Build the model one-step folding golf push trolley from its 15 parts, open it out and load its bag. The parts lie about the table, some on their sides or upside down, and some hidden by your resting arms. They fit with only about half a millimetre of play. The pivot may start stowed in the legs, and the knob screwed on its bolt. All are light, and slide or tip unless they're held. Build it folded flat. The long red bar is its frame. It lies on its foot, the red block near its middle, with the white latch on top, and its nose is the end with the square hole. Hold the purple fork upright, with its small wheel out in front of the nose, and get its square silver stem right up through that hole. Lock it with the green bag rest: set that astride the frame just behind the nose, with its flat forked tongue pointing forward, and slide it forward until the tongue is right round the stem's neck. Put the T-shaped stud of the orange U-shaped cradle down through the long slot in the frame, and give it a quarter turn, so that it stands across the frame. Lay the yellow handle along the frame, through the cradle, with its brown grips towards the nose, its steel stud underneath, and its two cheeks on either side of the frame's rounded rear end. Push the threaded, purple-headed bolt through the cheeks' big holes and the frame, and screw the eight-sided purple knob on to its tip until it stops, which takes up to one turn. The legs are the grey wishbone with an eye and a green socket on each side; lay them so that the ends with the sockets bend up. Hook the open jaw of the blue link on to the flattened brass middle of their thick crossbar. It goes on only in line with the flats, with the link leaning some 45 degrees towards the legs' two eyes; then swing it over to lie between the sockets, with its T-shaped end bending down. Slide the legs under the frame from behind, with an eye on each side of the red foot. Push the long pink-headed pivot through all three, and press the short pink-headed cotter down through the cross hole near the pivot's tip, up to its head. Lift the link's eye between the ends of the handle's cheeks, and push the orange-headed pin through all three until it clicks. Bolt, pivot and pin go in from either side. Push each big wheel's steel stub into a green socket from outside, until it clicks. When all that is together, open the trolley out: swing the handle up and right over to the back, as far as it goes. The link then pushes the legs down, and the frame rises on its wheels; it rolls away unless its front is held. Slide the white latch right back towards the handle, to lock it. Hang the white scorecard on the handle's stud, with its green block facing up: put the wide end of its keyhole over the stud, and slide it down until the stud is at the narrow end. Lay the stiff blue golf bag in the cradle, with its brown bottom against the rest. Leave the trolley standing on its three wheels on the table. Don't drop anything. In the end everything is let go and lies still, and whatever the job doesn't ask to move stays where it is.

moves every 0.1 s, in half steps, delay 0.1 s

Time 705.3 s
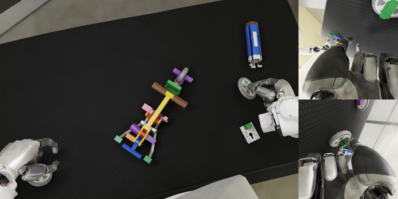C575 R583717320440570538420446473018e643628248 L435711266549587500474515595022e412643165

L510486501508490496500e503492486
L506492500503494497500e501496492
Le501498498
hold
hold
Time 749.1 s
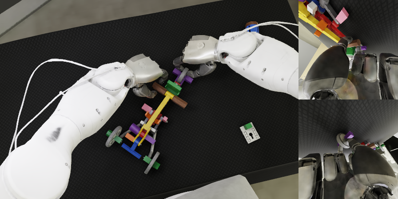C575 R532722335478597488580510440011e597633279 L508719320528596491551493586028e449630250

L498500499502500501471
L498502499502500501471
L499500502500500500486
L500500500500500500486
L500500500500500500486
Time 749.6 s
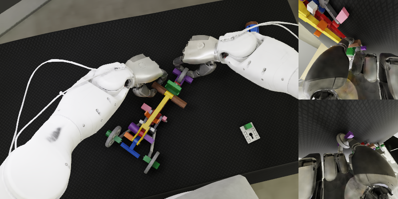C575 R532722335478597488580510440011e597633279 L508719320528596491551493586016e449630250

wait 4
L499490497
L499478497
L496472499
L496472499
L496472499
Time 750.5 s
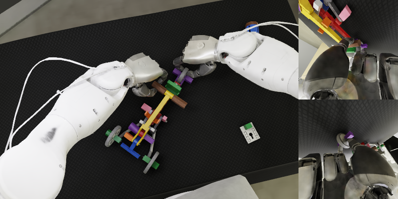C575 R532722335478597488580510440011e597633279 L508714319528596491551493586016e447626250

L496480499
L496480501
L496474499
L494470498
L496476499
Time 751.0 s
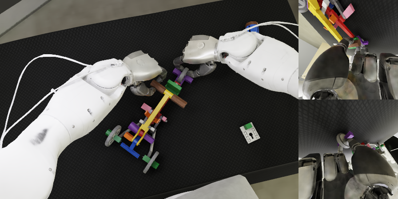C575 R532722335478597488579510440011e597633279 L507708318527596491551493586016e444622248

L496476499
L495472496
L494470498
L496476499
L496476499
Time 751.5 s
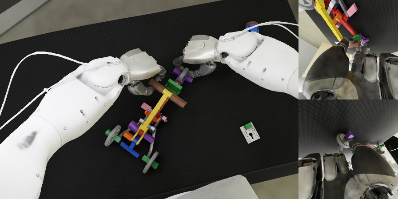C575 R532722335478597488579510440011e597633279 L506702317527596491551493586016e441617246

L495474496
L495472496e481490487
L494476498e485494488
L494478498
L495474496
